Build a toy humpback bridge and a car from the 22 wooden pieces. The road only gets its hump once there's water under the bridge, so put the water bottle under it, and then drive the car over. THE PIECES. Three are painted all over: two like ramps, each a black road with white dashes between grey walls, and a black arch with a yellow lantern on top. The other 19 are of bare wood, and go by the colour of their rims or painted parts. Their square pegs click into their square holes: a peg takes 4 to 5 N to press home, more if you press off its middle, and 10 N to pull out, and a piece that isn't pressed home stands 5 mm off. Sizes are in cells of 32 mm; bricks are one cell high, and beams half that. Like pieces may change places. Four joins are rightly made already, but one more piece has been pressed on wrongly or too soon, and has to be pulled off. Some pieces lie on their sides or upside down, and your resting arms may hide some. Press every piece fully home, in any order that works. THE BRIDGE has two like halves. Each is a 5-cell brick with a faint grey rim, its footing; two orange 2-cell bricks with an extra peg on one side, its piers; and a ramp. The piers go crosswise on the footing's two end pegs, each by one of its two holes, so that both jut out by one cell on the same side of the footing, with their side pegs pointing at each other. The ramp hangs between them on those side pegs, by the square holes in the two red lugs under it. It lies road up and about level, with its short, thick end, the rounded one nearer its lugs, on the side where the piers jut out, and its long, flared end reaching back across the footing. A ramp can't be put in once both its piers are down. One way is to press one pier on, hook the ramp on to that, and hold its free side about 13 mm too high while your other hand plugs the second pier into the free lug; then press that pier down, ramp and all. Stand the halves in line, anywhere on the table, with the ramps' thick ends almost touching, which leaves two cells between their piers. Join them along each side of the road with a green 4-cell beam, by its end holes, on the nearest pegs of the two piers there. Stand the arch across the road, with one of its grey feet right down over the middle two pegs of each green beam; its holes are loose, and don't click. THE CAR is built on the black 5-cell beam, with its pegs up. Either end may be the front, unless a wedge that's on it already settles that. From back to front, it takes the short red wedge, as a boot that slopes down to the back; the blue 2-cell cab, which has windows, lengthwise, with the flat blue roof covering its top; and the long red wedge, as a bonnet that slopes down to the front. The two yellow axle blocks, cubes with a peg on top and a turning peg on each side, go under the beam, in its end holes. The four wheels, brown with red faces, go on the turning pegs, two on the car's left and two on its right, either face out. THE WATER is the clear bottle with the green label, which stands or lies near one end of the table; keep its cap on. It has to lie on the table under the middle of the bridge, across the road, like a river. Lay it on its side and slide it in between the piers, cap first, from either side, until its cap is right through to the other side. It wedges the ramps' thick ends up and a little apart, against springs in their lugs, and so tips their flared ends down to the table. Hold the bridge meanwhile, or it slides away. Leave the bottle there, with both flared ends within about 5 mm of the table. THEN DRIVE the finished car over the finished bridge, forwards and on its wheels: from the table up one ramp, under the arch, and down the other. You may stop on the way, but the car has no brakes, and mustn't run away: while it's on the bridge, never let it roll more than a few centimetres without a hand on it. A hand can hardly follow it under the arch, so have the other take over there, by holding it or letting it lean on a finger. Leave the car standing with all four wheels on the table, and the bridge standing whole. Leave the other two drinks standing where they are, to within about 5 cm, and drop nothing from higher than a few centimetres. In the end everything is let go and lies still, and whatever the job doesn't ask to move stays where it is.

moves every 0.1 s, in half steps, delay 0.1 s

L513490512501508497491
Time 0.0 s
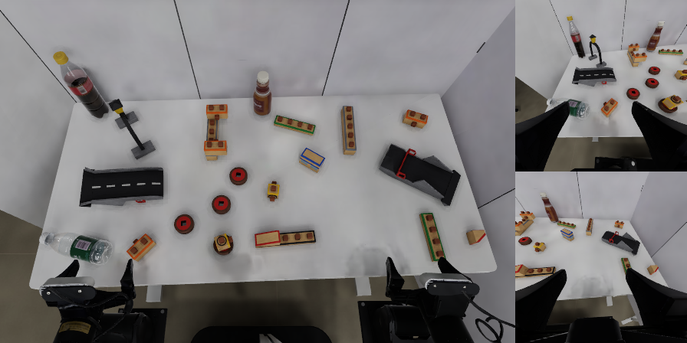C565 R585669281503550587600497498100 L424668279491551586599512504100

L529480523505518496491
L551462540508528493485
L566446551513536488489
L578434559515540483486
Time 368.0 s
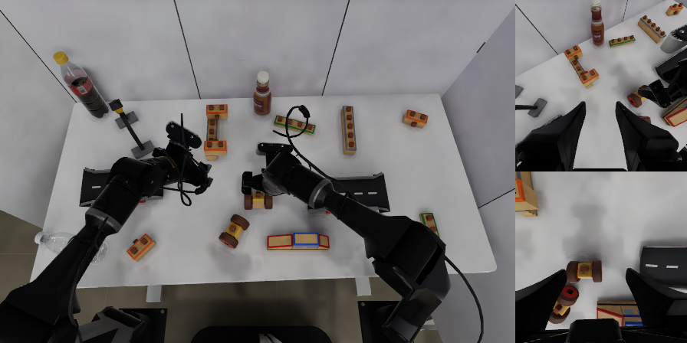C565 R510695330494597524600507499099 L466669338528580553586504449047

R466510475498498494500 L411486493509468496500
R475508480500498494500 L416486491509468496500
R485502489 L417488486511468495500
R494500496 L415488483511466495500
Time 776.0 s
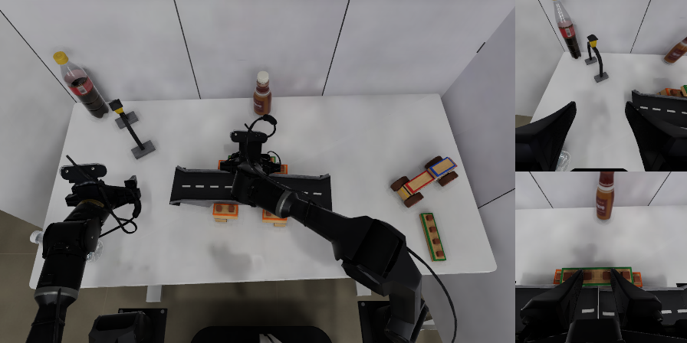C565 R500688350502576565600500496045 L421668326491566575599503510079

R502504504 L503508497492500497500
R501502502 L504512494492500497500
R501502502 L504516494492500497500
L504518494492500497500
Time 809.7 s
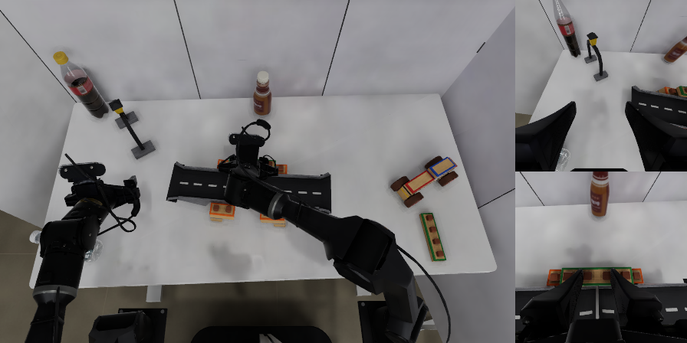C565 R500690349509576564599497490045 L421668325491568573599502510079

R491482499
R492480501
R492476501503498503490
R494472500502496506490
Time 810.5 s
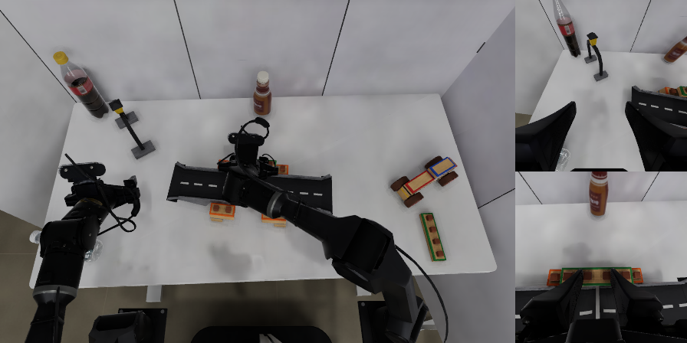C565 R500690349510577563599495489045 L421668325491568573599502510079

R494442502506496510490
R491438506507496512490
R488440507509496511490
R486440508510494513490
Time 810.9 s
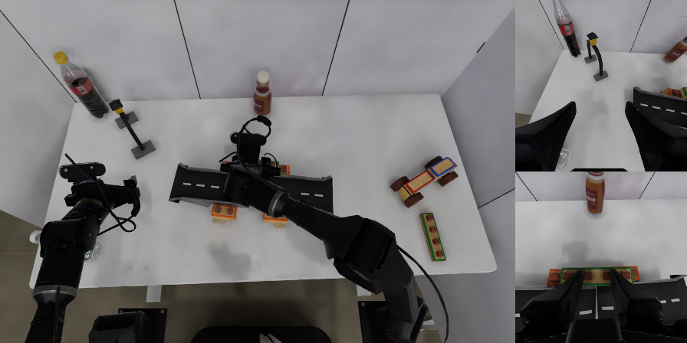C565 R502689348512579561599494488045 L421668325491568573599502510079

R485440510512494513490
R483442511512494514490
R483442511512494514490
R483442511512494514490
R483442511512494514490
R483442511512494514490
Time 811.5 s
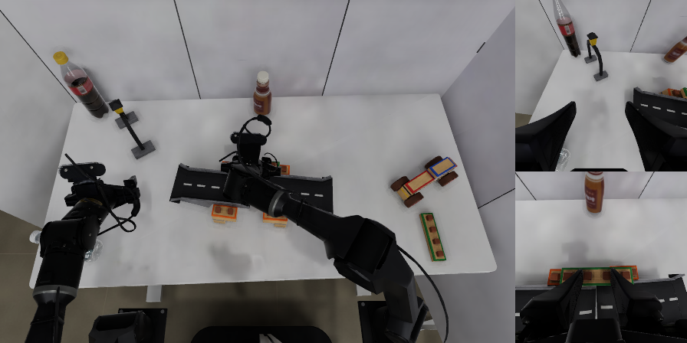C565 R502689348512579560599494488045 L421668325491568573599502510079

R485450510511496511490
R487466510507496508490
R490482506504496505490
R491490504
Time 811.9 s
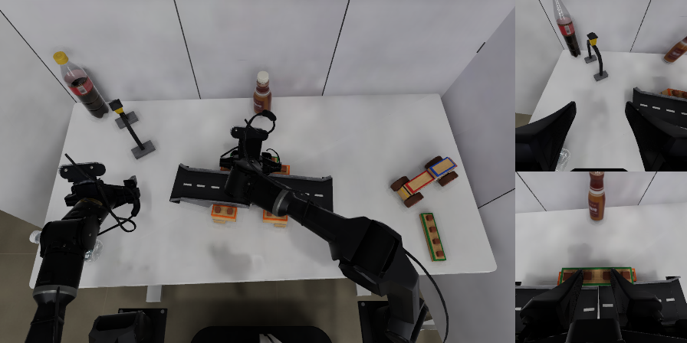C565 R501683349509577563599498489045 L421668325491568573599502510079

R493492503
R493492505
R493492503
R493492503
R493492503
R493494505
R493494503
R493494503
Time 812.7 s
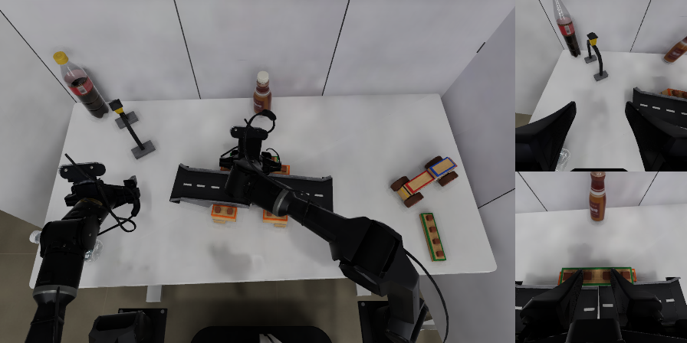C565 R501683349508577563599498490045 L421668325491568573599502510079

R494494502
R495494504
R495494504
R494494502
R494494502
R495494504
R495494504
R495494504
R495494504
R496498502
R497504499503500501490
R502510495
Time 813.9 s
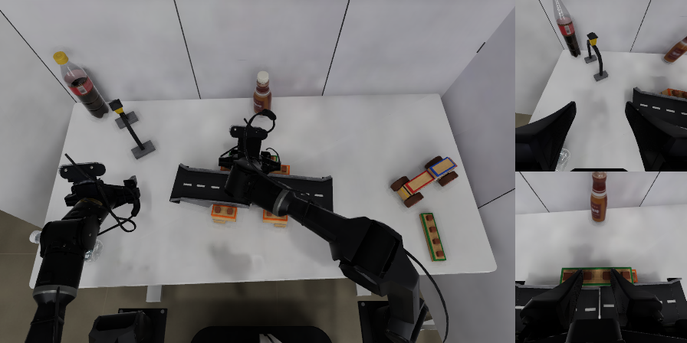C565 R500682349507577563600499490045 L421668325491568573599502510079

R506516493503500497490
R508520493
R506520493
R501520493
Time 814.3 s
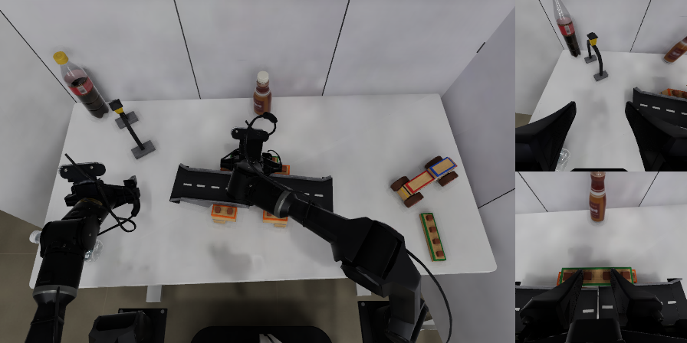C565 R502684349508576564599498490045 L421668325491568573599502510079

R500518494
R498516494
R498516496
R498514496
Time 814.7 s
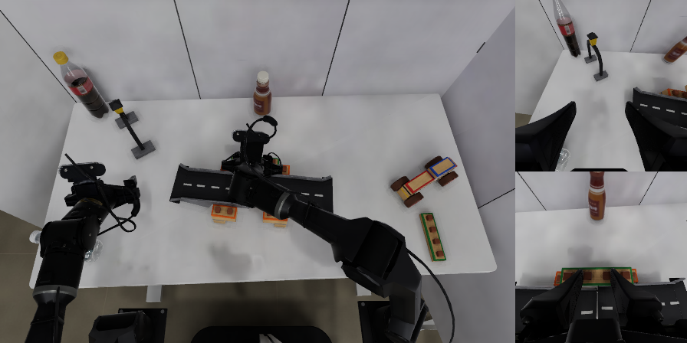C565 R502686349508576564599499490045 L421668325491568573599502510079

R498516496
R500514496
R500514496
R500512496
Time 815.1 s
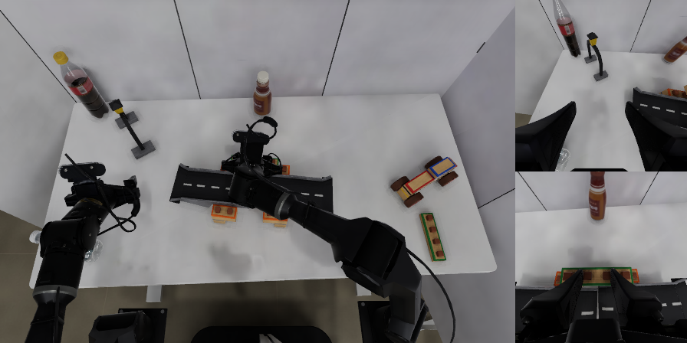C565 R502686349507576565600499490045 L421668325491568573599502510079

R500510496
R500510496
R500510496
R500510496
R500510496
R498508496
R499506498
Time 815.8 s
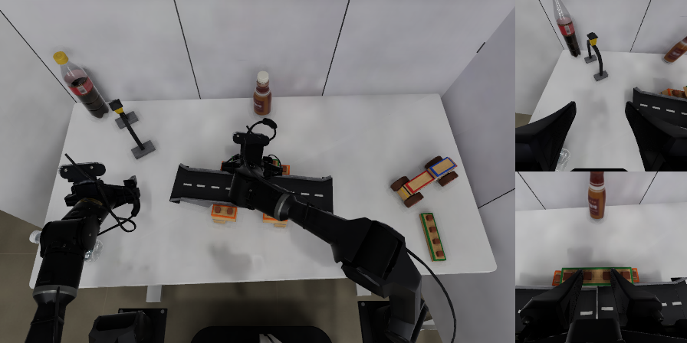C565 R502687348508576565599498490045 L421668325491568573599502510079

R499504498
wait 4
R500504500
R500506500
R500506500
R500504500
R500504500
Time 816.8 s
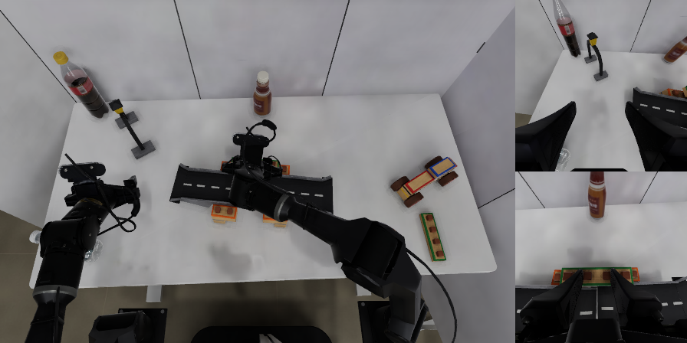C565 R502688348508576565600498490045 L421668325491568573599502510079

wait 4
R502504499499500498490
R503504501
R502504499
R502506499500500496490
R500506500
R500508500
R503506501
R503506501
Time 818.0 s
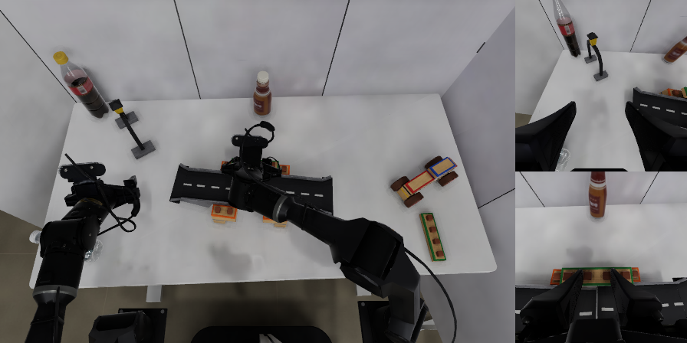C565 R502689348508575565600497491045 L421668325491568573599502510079

R503506501
R503508501
R503506501
R502506499
R502508499
R502508499
R502506499
R503506501
R502506499
R502506499
R502508499
R502508499
R502506499
R502506499
R502508499
R504506498
R504504498
R506506498
R506506498
R506506498
R506508498
R506508498
R506510498
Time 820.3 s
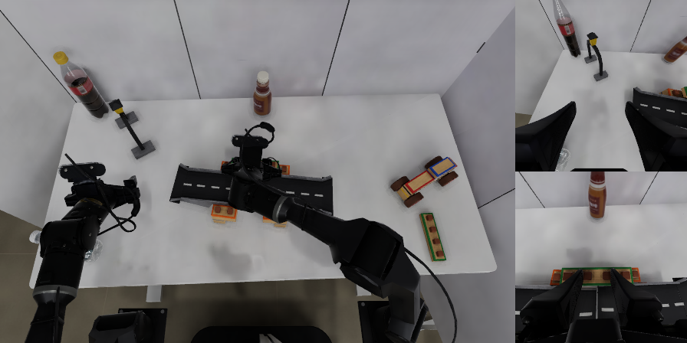C565 R502689348508575566600497490045 L421668325491568573599502510079

R506510498
R506510498
R504510498
R504510498
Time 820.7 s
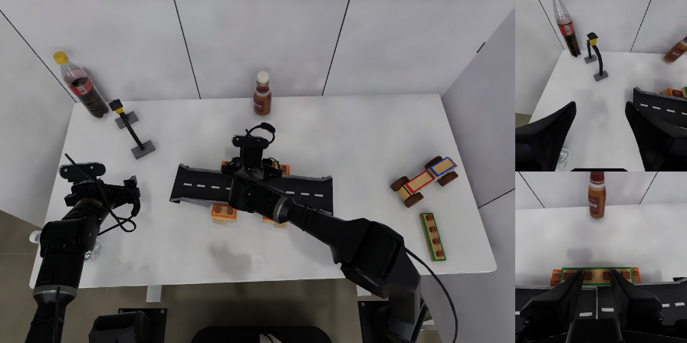C565 R502689348508575566599498490045 L421668325491568573599502510079

R504510498
R504510498
R504510498
R504510498
R504508498
R504508498
R504508498
R504508498
R504508498
R502508499
R501508497
R501508497
R502508499
R502508499
R502506499
R502504499
R501504502
hold
R499502503
R497502503
R495502504
R495502504
R496504506
R498504505
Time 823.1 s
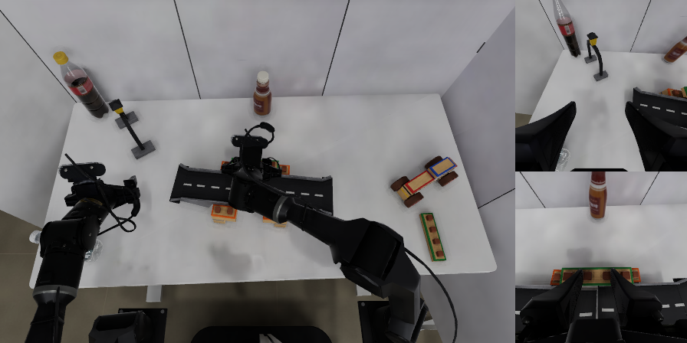C565 R502689348508575566600497491045 L421668325491568573599502510079

R498504505
R497504503
R500504504
R500504504
R500504504
R500504504
R500504504
R500504504
R502504504
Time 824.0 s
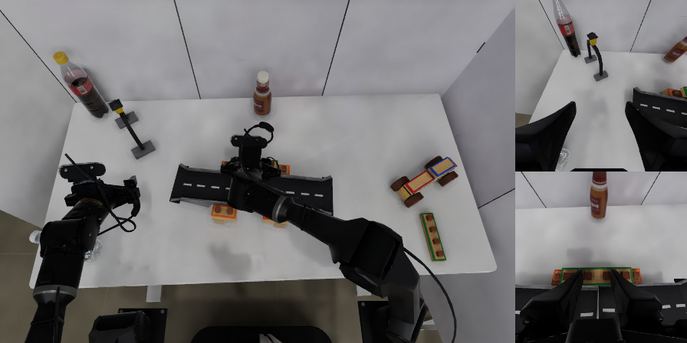C565 R501689348508575566600497491045 L421668325491568573599502510079

R503504503
R503502503
R503504503
R503504503
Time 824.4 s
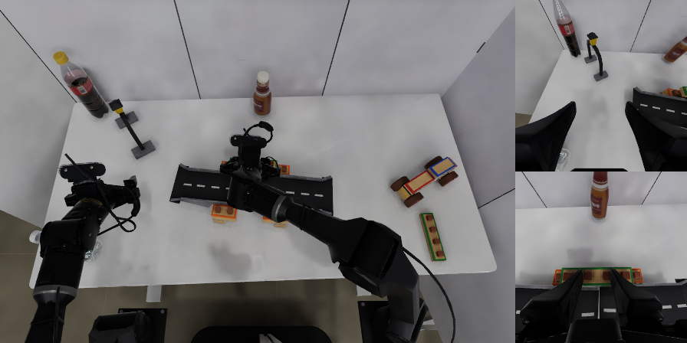C565 R501689348507575566600498491045 L421668325491568573599502510079

R504502500
R504502498
R506502498
R507502497499504498490
R507502497
R509502496498506496490
R509502496498506496490
R509504496498504496490
R509504496
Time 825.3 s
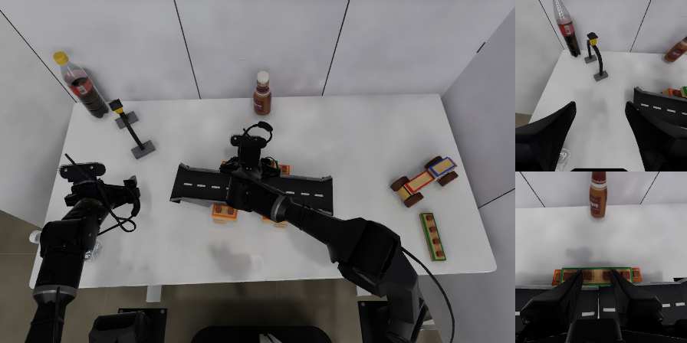C565 R501689348509575565599497490045 L421668325491568573599502510079

R510504498
R510504498
R510506498
R510506498
R510504498
R510506498
R510506498
R510504498
R510504498
R510504498
R510506498
R510506498
R510504498
R510504498
R510504498
R510506498
R506500500
R504496500500500500490
R506492500
R508490499
R509488501
R511488500
R511488500
R511488500
R511490500
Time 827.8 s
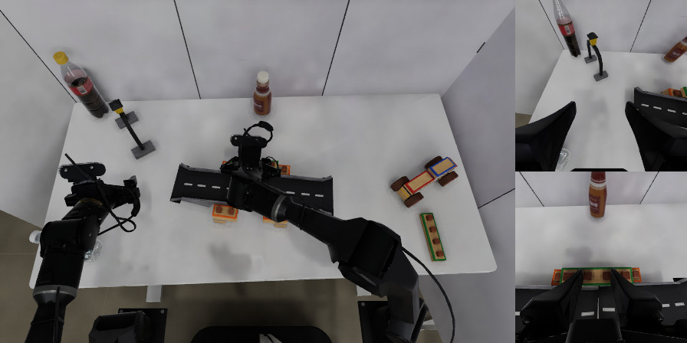C565 R501689348509575565599496490045 L421668325491568573599502510079

R509492501
R507492501
R507492501
R504492500
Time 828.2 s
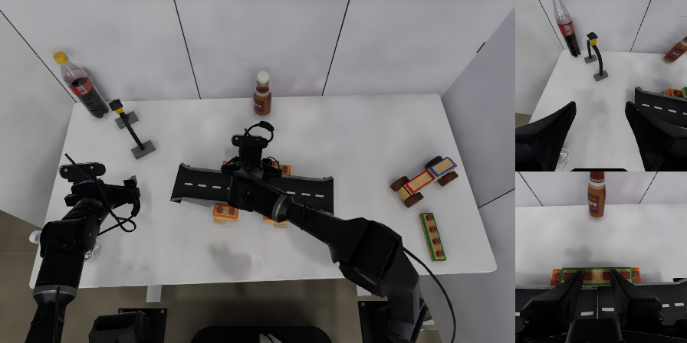C565 R502689348509576565599496490045 L421668325491568573599502510079

R504492500
R504492500
R504492500
R503492501
R503490501
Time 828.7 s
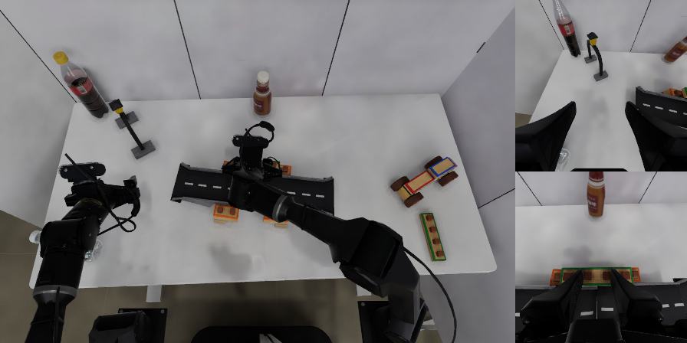C565 R503689348510576565599496490045 L421668325491568573599502510079

R503490501
R503490501
R503490501
R503492501
R501492502
R499490503
R499490503
R498488501
R496486500499500498490
R493482499
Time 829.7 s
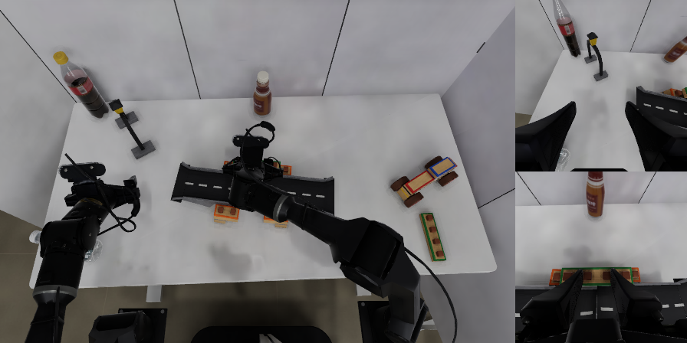C565 R503689348510576564599495490045 L421668325491568573599502510079

R489478500
R485474500
R485470500
R487466499504498505490
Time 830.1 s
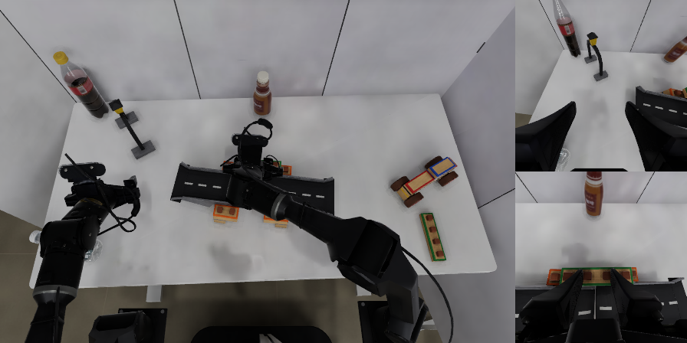C565 R503689348513577563599493489045 L421668325491568573599502510079

R489464500504498505490
R489466500505498507490
R489468500505498507490
R489474500505498507490
